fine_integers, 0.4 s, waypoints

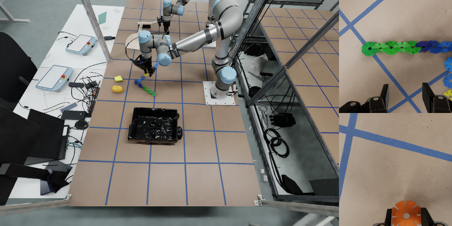R 469 -347 47, 0 0 -100, 26 -96 0, 38. L 596 333 175, 0 0 -100, 82 -57 0, 44. Camera 460 1130 1018, -3 -48 -88, -100 -1 5
46934,-34714,4701,31105,4194,39,3833,59644,33328,17500,-27856,-14488,28,4421

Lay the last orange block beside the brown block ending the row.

34740,-27614,2782,28546,13075,36,3558,59648,33329,17508,-27851,-14485,30,4382
